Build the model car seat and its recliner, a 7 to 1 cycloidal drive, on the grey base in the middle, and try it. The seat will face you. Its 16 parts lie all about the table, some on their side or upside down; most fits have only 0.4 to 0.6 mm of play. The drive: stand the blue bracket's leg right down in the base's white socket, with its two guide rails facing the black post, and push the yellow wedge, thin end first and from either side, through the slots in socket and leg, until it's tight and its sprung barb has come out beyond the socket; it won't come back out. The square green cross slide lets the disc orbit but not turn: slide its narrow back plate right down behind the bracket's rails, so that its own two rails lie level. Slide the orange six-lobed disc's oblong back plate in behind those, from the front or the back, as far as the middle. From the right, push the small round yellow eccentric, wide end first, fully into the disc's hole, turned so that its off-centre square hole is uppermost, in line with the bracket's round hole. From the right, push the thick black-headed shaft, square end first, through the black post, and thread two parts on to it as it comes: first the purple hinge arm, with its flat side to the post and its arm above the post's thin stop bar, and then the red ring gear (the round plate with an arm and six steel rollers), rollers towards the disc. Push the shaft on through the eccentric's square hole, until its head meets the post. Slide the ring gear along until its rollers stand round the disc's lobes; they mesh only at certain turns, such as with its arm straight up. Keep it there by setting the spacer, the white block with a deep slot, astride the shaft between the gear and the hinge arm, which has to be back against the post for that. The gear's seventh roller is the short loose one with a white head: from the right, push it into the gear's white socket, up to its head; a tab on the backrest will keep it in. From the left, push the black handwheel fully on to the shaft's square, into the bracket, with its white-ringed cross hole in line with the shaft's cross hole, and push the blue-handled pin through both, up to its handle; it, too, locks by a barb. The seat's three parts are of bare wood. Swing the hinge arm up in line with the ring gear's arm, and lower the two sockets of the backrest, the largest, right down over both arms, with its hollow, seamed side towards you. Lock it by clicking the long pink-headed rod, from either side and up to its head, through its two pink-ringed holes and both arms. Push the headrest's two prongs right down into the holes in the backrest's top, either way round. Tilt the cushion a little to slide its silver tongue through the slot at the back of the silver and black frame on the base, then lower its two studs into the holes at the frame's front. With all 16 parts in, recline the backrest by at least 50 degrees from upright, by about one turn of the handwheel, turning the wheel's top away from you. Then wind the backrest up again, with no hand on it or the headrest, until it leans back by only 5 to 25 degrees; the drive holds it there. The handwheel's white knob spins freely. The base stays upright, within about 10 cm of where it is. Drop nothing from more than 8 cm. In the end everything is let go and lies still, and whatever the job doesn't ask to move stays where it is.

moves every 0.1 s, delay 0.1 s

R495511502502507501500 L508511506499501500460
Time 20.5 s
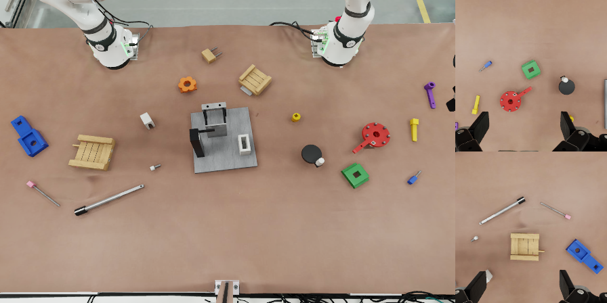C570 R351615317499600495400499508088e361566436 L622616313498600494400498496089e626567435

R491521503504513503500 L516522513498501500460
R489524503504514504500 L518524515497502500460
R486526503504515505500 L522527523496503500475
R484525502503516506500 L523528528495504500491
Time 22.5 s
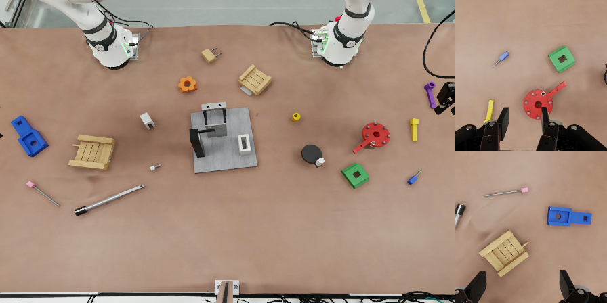C570 R339646322484597516428477566088e361568429 L652658336497598481400498504044e629564462

R483522502500515509500 L518526525494504501500
R486518502500512508500 L514520521495504501500
R486519502500512508500 L514521522495503501500
R485520501500513509500 L515522522494504501500
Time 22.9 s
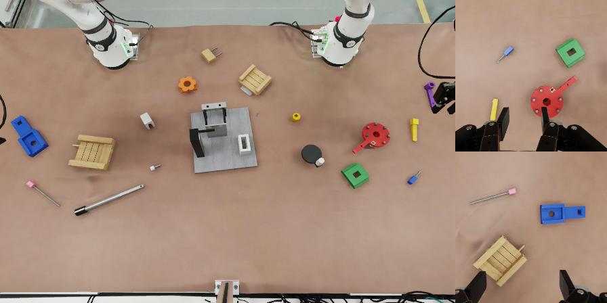C570 R336653323481596520439472574088e361569427 L658666341497598479400499506044e630564465

R484523502500514510500 L517526524493504501500
R486518501500511509500 L513520520494503501500
R486519501500511509500 L513520521494503502500
R486520501500512510500 L514521521494503502500
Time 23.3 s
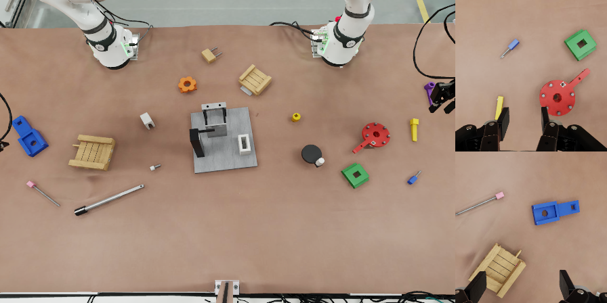C570 R333659324478595524451468581088e361570424 L665675347497597475400499509044e631564466

R485522502500514511500 L517524522494504501500
R487518501499511509500 L512519518495503501500
R487519501499511510500 L513521518495503501500
R486519501499512510500 L515524517494503501500
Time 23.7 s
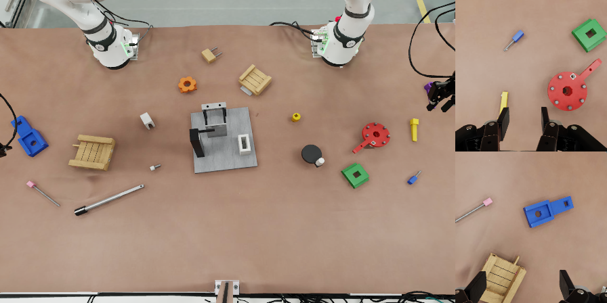C570 R331665325475593528464464586088e361572421 L670683353496596472401499511044e633565467

R485522502499513511500 L519529519494503501500
R487517501499510510500 L514524515496503501500
R486519501499510510500 L514527514496503501500
R486520501499511511500 L515529512496503500500
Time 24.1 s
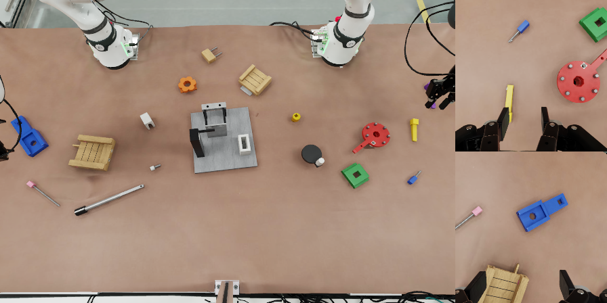C570 R328672326472591532478462590088e361573418 L676690359495595468401499513044e635565467

R485522502499513512500 L519534514495504500500
R487517501499510510500 L515529511497503499500
R486518501499510511500 L516530512497503499500
R485519501499511512500 L517531512497503499500
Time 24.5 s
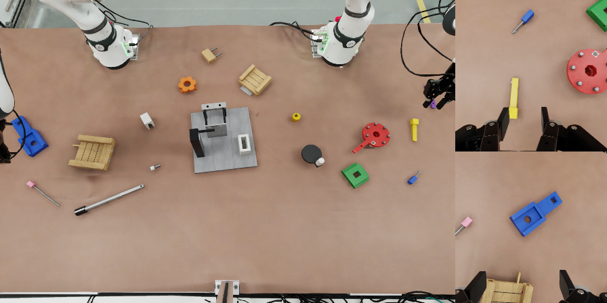C570 R325678327469588536493460592088e361576415 L682699364493593464401499515044e640565464

R484522501498512513500 L521535514497504499500
R487518500499509511500 L517528512498503498500
R486520501498510512500 L519529510499503498500
R484523501498512513500 L521530507498503498500
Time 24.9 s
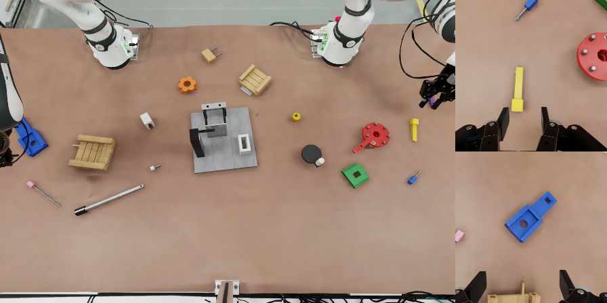C570 R323684328466585539507461592088e361578411 L687708370491592461401498517044e645566458

R484522501498512514500 L522530506498503497500
R481528502498514516500 L519530500499503496500e430516379
R479533502497517518500 L514530493499502496500e420522373
R477536502497518520500 L510523491499502497500e417520381
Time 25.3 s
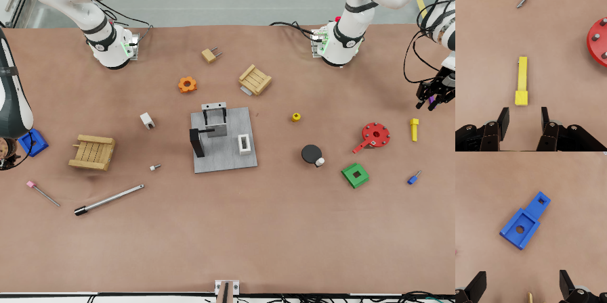C570 R319692330463582544525464590088e362581406 L690716372490591459402497518044e649568449

R476538501496518522500 L508517491499502497500e414519389
R476538500496518523500 L508512492499502497500e411517396
R476538498496518523500 L507506492499501497500e409515403
R475537497495517523500 L506501492498501497500e408514411
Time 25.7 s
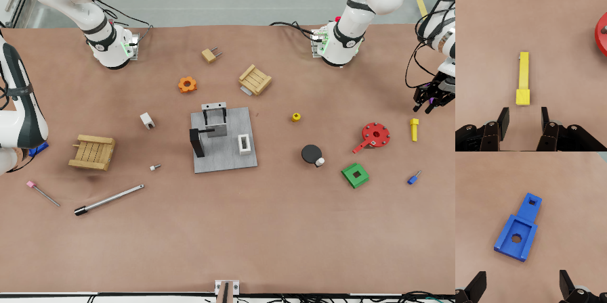C570 R314705334458576550550473582088e363588399 L691722372490591460402497518044e651569442

R475535495495516523500 L505497491498501497500e408512418
R479524494496511518500 L503494490497502497500e410511425
R480519494497509516500 L501492491497502498500e414511432
R482515494497507515500 L499493492497502499500e418511437
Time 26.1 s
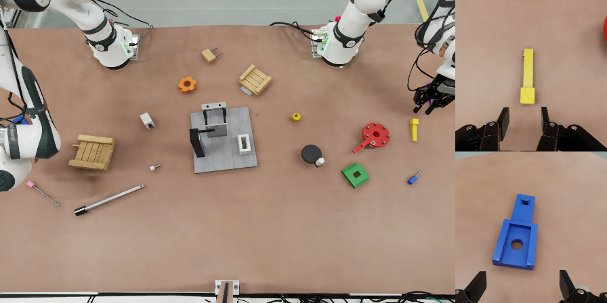C570 R310716335454569555567486573088e365596392 L693723372492592461402500518044e648570436

R483513495497507514500 L498494495e422511440
R484511496497505513500 L499495496e424511440
R485509497498503510500 L498496497e424512440
R486506497499501507500 L498496496e424512440
